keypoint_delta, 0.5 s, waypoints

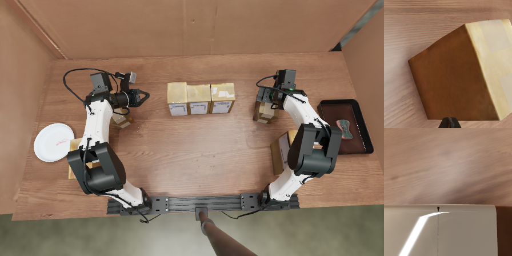R 359 830 439, 12 87 48, 97 0 -24, 93. L -196 732 393, 65 58 48, 75 -59 -31, 0. Camera 908, -1 95 32, 100 1 0

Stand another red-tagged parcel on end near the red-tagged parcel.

R497501500498501499506499497 L500500500500500500500500500
